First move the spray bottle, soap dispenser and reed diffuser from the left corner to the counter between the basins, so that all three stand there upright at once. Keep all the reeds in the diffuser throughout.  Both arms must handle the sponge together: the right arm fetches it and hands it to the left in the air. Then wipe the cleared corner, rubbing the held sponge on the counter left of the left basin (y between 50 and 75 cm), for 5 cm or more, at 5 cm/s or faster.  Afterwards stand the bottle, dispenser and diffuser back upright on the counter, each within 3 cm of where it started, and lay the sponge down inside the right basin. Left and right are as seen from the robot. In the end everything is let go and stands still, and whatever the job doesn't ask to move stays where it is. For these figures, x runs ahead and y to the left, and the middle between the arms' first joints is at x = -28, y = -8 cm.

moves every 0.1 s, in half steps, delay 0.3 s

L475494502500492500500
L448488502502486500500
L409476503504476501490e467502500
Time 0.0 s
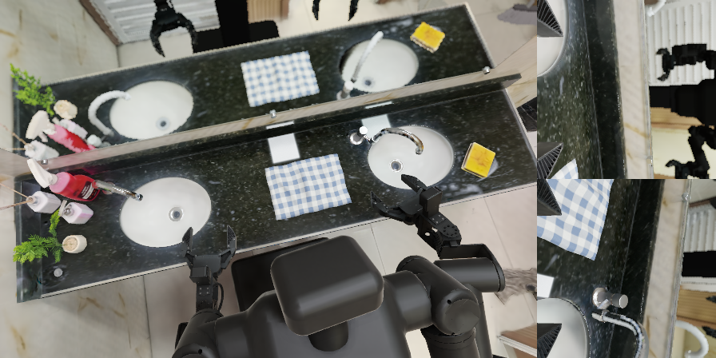C577 R589721298463556574589499546108e610679166 L455722269495526596600502505109e470670130

L380472504504468501490e452506503
L371470504503470503486
L364468502503470503490
L357468496505470503489e456516510
L357466494505470503493e439512512
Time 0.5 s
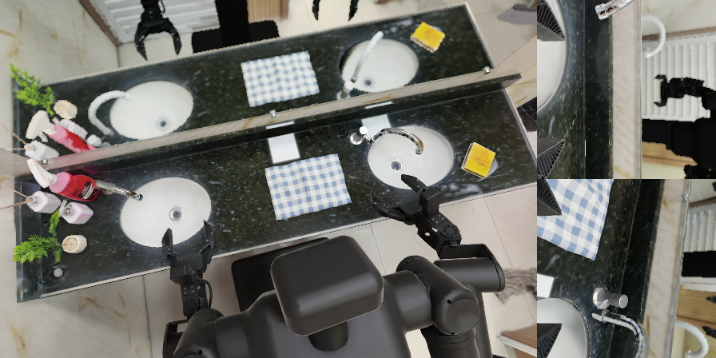C577 R589721298463556574589499546108e610679166 L435718269476525594597501524101e465671131

L360474491501474502491
L361474489503476503493
L355474494503476505491
L355474504503474505493e434532533
L361468530503474505491e415544554
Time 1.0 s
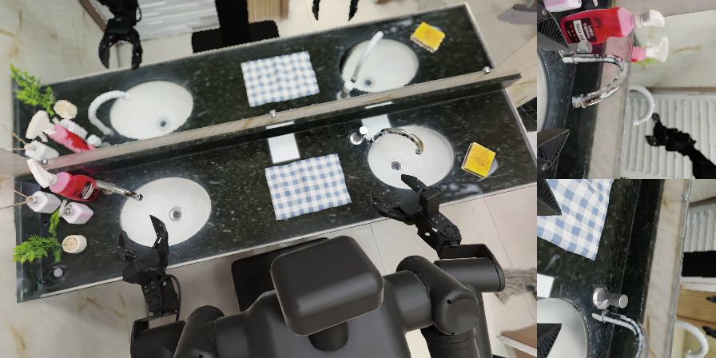C577 R589721298463556574589499546108e610679166 L399711267453522585587500549087e456677135

L371470549503474503493
L388466574505476503491
L401468587505476503494
L435476581503484503494
L462482565504490501500
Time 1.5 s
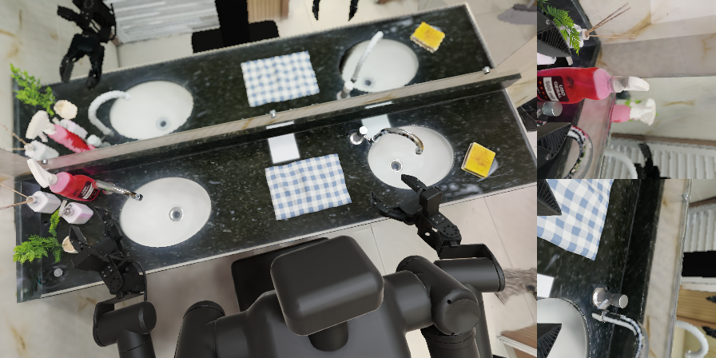C577 R589721298463556574589499546108e610679166 L365706272433520571573500568075e440687147

L484494533
L497498514
L500502502
hold
hold
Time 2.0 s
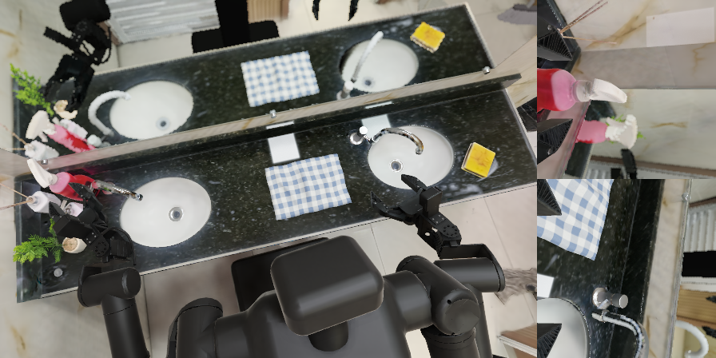C577 R589721298463556574589499546108e610679166 L352702286425517564565499576068e426695165

L482504516
L465508535
L449508549
L441510556
L448508545
L461506534
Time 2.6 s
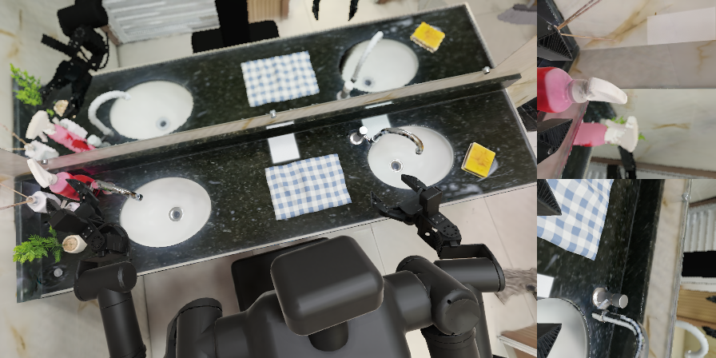C577 R589721298463556574589499546108e610679166 L347704291425517564565500576068e423695169

L479502520500500502460
L494498509500500502460
L500498502500502500460
L500498500500502500474
L500498498500500500483
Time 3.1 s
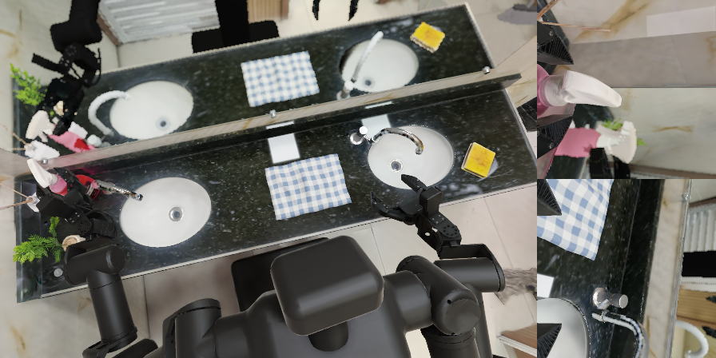C577 R589721298463556574589499546108e610679166 L338706299425517564565500576050e417695179

L500500500500500500483
L500478500500500500483
L500458500
L500440502
L498432501
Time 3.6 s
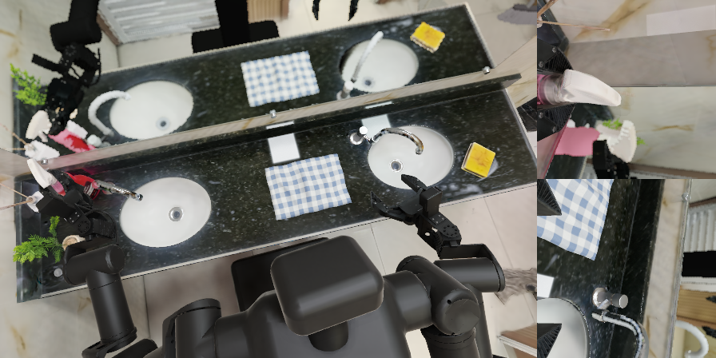C577 R589721298463556574589499546108e610679166 L338706299425518564565500576033e417695179

L498454501
L498476501
L500490502
L500490502
L500490502
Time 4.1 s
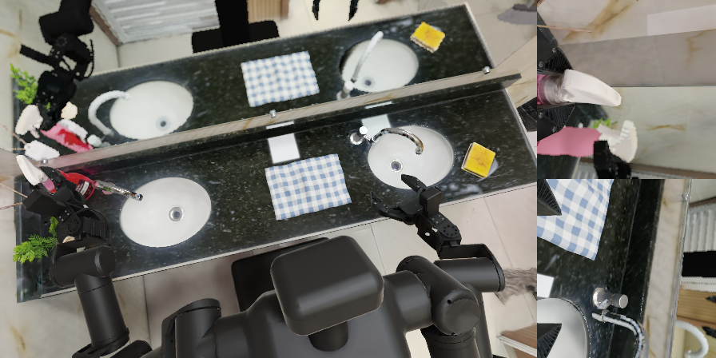C577 R589721298463556574589499546108e610679166 L338697299425518564565500576033e415692179

L500490502
L500490500
L500492500
L498494500
hold
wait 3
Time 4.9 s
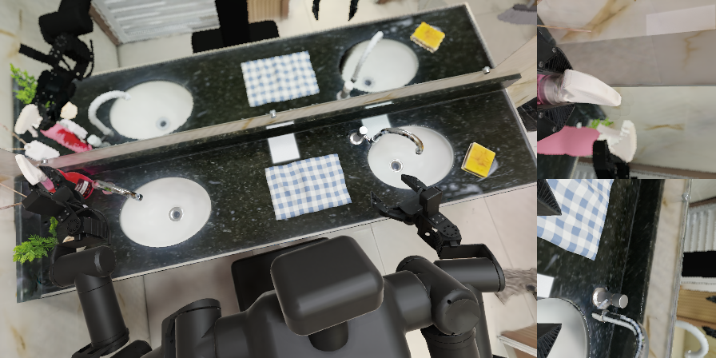C577 R589721298463556574589499546108e610679166 L338696299425518564565500576033e414692179

L500476502
L499450504
L509416498
L517402488
L544422461
L566448438
L593480422498506500490
L605488416500512500490
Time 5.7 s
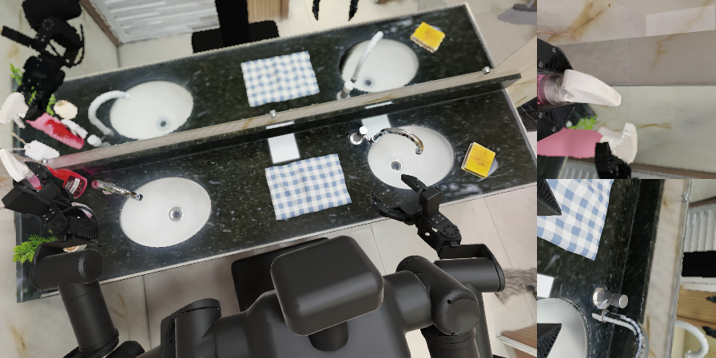C577 R589721298463556574589499546108e610679166 L340680297425518564565500576033e413689177

L614502419500522500490
L619512426498530500490
L623526441496538501490
L627534459498542501490
L631540484499542498490
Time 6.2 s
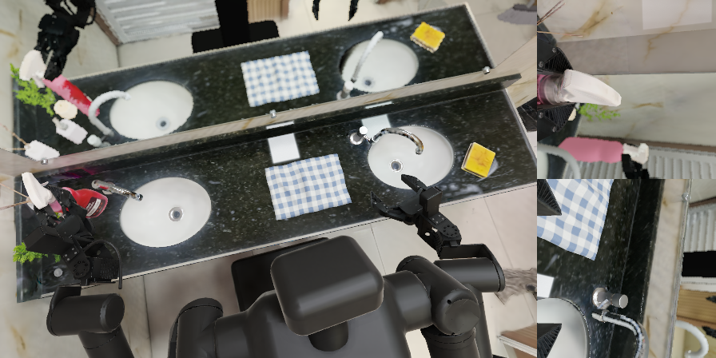C577 R589721298463556574589499546108e610679166 L366675280434517574575499567033e429691158

L632540505497540497490
L633538530499538498490e519454465
L631536544499538498490e485460478
L634540557497536495490
L631536564499532496490
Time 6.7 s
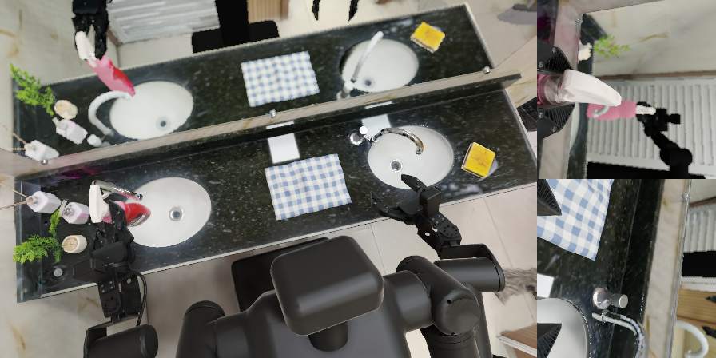C577 R589721298463556574589499546108e610679166 L399681276465516592594501535033e452686141

L629526570501528496490
L626522574501526496490e417524556
L628518576500522498490e407532576
L626520576500518498490
L627516580500514498490
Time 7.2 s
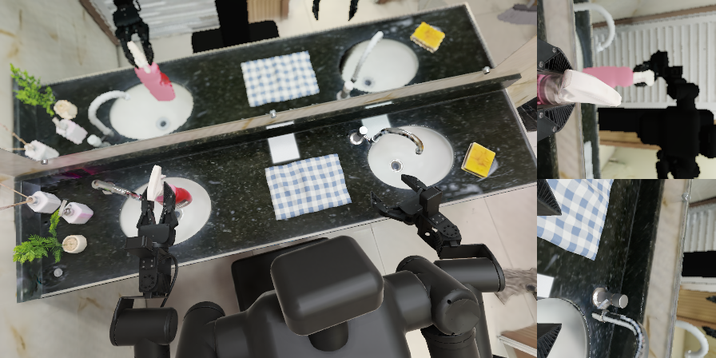C577 R589721298463556574589499546108e610679166 L430689291492518598600501508033e442686145

L626512582500512498490
L625506586500510498490
L625504586503506497490e518578655
L618502582503504497490e542568640
L614508575500506498490
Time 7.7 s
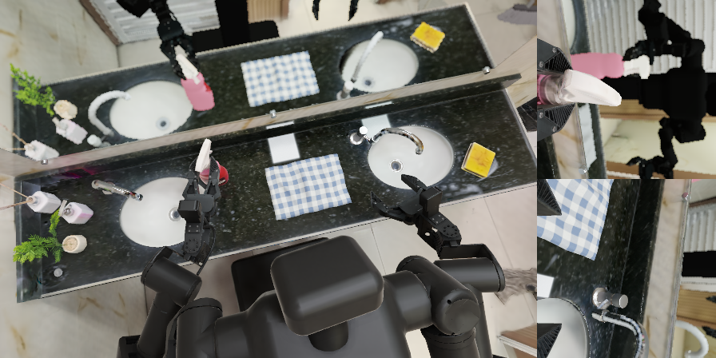C577 R589721298463556574589499546108e610679166 L459695311502519598600501498033e427699171

L580524552
L552542533
L528554513
L516548502
L507528498
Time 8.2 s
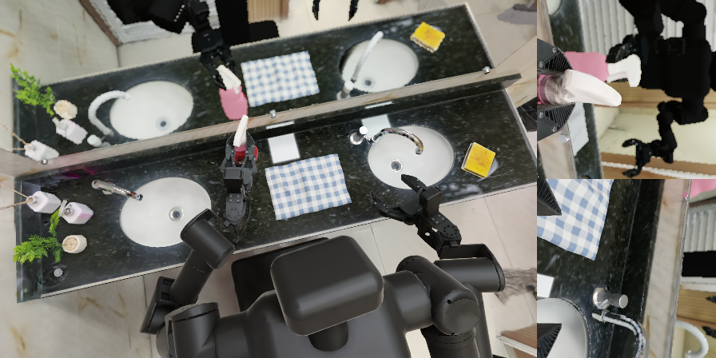C577 R589721298463556574589499546108e610679166 L481698328504517598600501496033e435712198

L507514498
L507504498
L507504498
L507502498
L507502498
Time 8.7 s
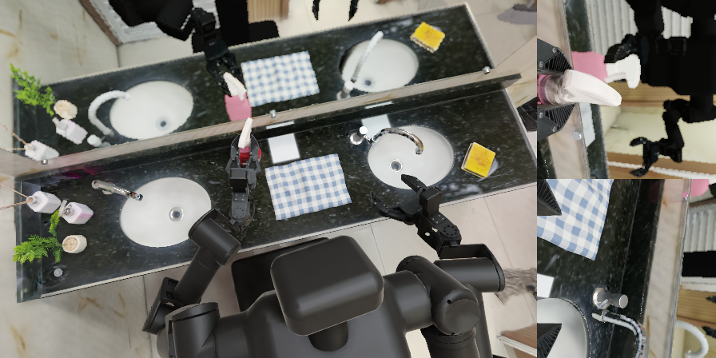C577 R589721298463556574589499546108e610679166 L483705329504517598600501496033e436713197

L506504499
L504502499
L504502499
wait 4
L500502500500500500536
L500502500500500500536
L500502500500500500529
L498502500500500500512
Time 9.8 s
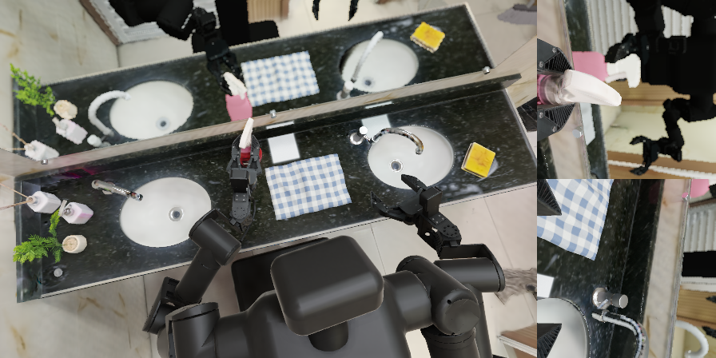C577 R589721298463556574589499546108e610679166 L484706329505517598600500495035e436713197

L495496476
L495494452
L483492426
L470494412
L433510420498494501500
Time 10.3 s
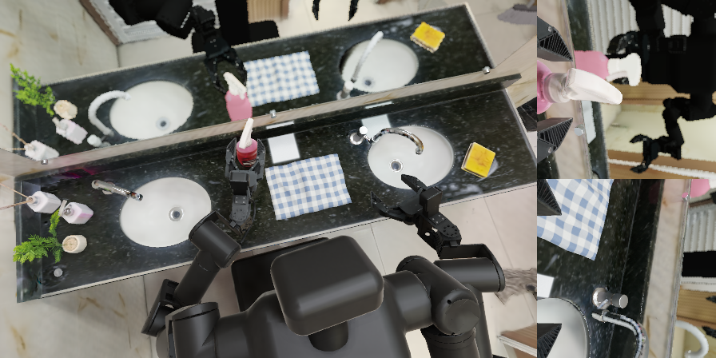C577 R589721298463556574589499546108e610679166 L484705326505517598600500495067e434711194

L405526432496490501500
L386538437494490501500
L377540437493490502500
L373542436493488504500e478402410
L376542435493488502500e502414416
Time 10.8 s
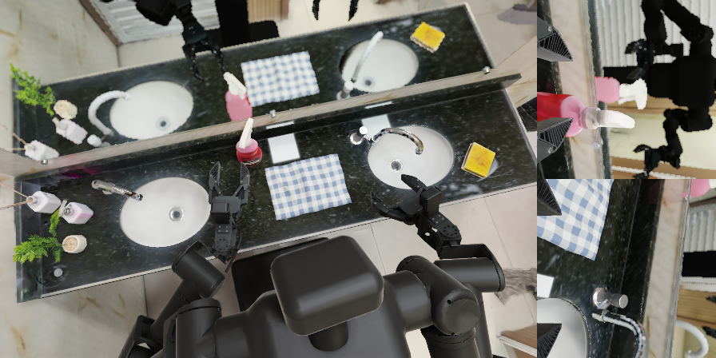C577 R589721298463556574589499546108e610679166 L470706308501518598600499499067e424698173

L371544436494488501500
L369544436493486502500
L367542439493484502500
L368538441494482501500
L365536447496478501505
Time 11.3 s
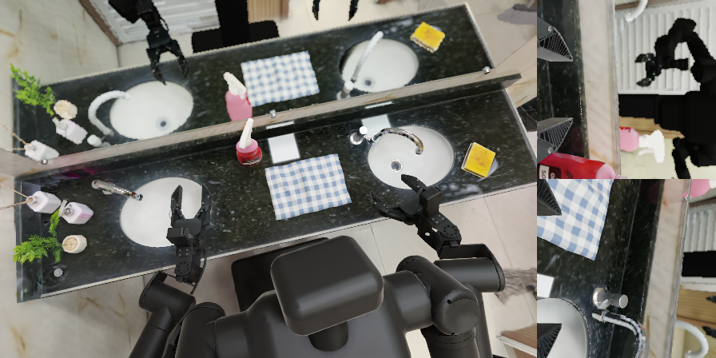C577 R589721298463556574589499546108e610679166 L439714293493521597600499508067e421676153

L366536451495476503505
L366534457494472501500
L365532461494468501500
L364530467496464501500e518532502
L363530471496462499500e514542512
